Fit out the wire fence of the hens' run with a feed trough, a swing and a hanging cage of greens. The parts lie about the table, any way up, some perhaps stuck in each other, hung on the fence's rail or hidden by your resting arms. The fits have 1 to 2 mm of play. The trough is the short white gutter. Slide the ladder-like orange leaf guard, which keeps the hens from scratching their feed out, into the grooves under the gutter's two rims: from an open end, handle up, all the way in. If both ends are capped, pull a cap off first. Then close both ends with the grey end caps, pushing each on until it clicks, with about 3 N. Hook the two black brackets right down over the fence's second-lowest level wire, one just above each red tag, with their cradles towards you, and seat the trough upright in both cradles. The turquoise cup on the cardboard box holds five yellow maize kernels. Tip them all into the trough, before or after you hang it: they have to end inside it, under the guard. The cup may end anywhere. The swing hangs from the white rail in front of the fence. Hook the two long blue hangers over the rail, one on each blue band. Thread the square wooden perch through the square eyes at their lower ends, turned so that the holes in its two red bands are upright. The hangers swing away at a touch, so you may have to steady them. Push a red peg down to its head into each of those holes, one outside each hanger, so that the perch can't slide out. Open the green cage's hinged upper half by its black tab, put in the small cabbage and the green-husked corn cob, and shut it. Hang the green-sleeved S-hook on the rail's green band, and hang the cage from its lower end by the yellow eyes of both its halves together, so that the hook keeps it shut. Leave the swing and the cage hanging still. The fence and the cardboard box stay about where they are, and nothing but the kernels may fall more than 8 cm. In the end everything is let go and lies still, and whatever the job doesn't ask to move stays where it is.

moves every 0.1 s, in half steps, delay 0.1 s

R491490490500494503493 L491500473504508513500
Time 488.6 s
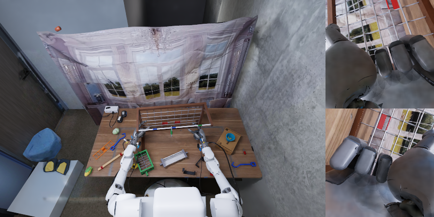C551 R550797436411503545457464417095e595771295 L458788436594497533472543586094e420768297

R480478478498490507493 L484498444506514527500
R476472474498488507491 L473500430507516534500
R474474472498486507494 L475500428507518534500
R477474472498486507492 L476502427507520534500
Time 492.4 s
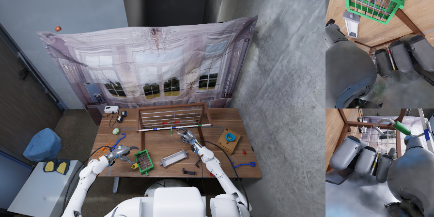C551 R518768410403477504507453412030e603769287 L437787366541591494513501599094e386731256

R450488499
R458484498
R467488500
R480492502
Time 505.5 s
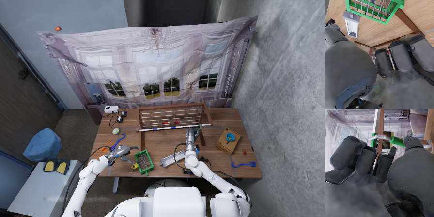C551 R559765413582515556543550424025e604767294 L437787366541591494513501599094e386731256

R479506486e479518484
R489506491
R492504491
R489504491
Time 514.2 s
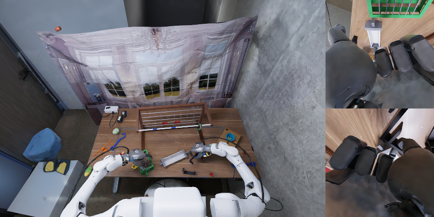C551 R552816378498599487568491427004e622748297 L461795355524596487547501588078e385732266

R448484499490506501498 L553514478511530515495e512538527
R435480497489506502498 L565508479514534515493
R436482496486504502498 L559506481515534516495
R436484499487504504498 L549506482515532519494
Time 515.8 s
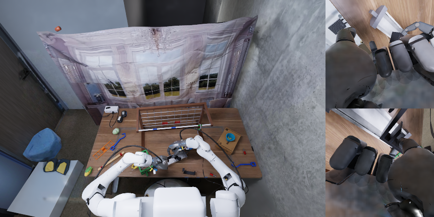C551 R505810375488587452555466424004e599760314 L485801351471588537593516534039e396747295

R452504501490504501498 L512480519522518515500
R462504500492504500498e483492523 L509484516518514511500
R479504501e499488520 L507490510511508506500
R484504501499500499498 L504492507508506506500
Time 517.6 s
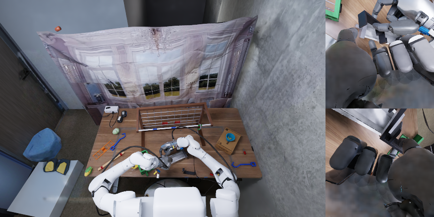C551 R490812375485580442552457426004e590760321 L487796358467570564594525521033e401749304

L483534526
L491528517
L492524515500498503500
L492514512
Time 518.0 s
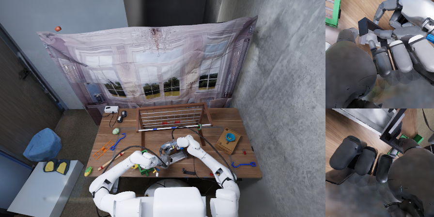C551 R490812375485580442552457426004e590760322 L485801363466568565594527522033e401750303

L495512507
L494512511
L494512511
L493510510e492490500
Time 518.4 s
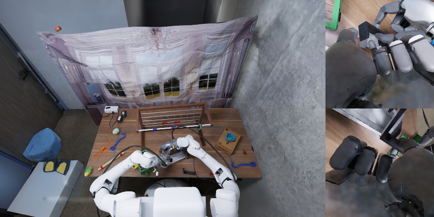C551 R490812375485580442552457426004e590760322 L484804365465568565594527522033e402751303

L493510510e490488501
L491510511
L494506508
L496502504
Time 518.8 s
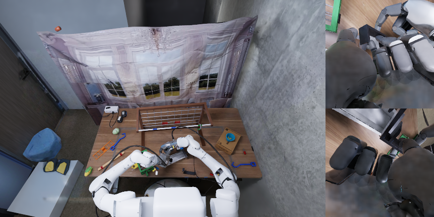C551 R490812375485580442552457426004e590760322 L483806366465568564594527522033e401750303

L497500503500500500468
L497500503500500500468
L496498504
hold
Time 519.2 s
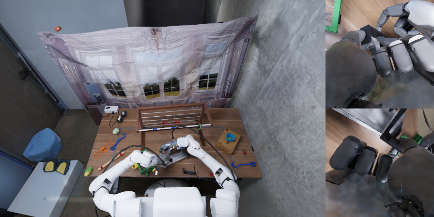C551 R490812375485580442551456426004e590760322 L482806366465568564594527522005e401750303

hold
hold
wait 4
R501500499500500500520
R501500499500500500520
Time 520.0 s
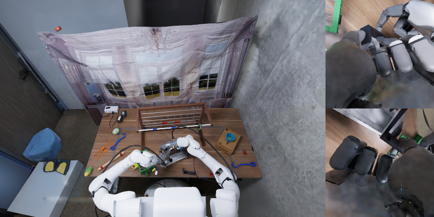C551 R490812375485580442552457426006e590760322 L482806366465568564594527522005e401750303

R500502500500500500512
L500504497
L500504497
L500504497
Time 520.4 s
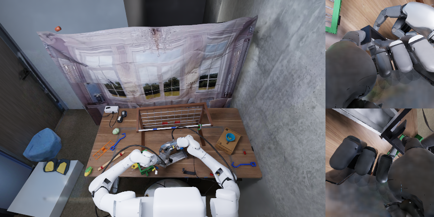C551 R490812375485580442552457426019e590759322 L482805367465568564594527522004e401750304

L500504497
R505484512
R508468523
R511442544
R512428554
R507450540
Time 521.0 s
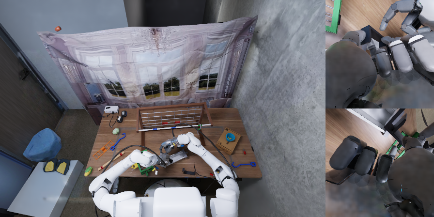C551 R491805379485580441552456427019e590757325 L482806367465568564594527522004e401750303

R502480520e509480516
R503498503e510488507
R506500503
hold
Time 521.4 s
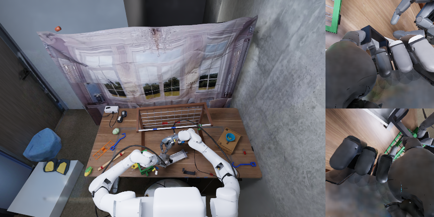C551 R492801382485580442552457426019e590754328 L482806366465568564594527522004e401750303

hold
R500496503
hold
hold
hold
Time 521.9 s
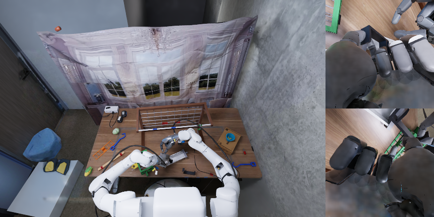C551 R492801383485580442552457426019e592754327 L482806366465568564594527522004e401750303

hold
R517502504513510502500 L505504509499486493499
R535502509524520505500 L512508519495474486499
R546498512529518508500 L513508523492470480499
R545492516532510508500 L513508526492470480499
R544484524537502507500 L513506526494472479499
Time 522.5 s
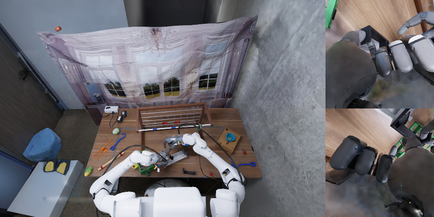C551 R499800386476588460545473415019e600756319 L485807370462574556591519537004e402753301

R544480527537498507500 L514504527492472477499
R543478526535492506500 L513504532492472477499
R543480523534488504500 L514502533494472476499
R540484517534486504500 L517502533494472476499
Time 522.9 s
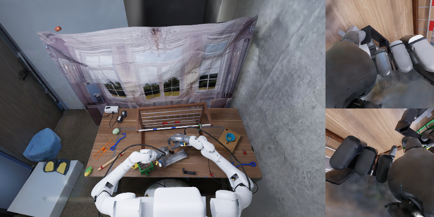C551 R507795392473595483548498413019e610754311 L487808376464582545584507554004e404756298

R543490515532486503500 L516502535491472476499
R542494507531484501500 L517500536491474476499
R541494503533482500500 L515498537494474476499
R541500497531480498500 L517496539494472476499
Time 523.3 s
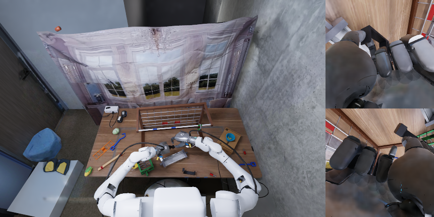C551 R514791395471596504558521421019e617749307 L490808383471589534573498569004e408760296

R541504492528480498500 L517498539493472474499
R542508486527480497500 L518498540493474474499
R543512482528480496500 L517498539491474476499
R545516472527478494505 L517496542491472476499
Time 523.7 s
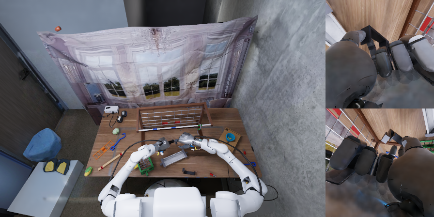C551 R521791393471593521570536438019e622744304 L494808391481595525558490581004e413765295

R547520468526478493505 L515496543492472477499
R550526460524476491500 L515498543492472477499
R551530453523476490500 L517498542492474477499
R535522467512486492500 L512498527495484486499
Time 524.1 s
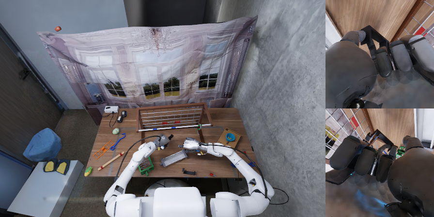C551 R531795386471589535581542459023e626739299 L497808399491598517539488591004e419769295

R530522464507488493500 L509496524496486487499
R536526456512482489500 L507496531495482486499
R542532451510482488500 L507496531495480486499
R537532449505484490500e510488472 L507496531496480487499
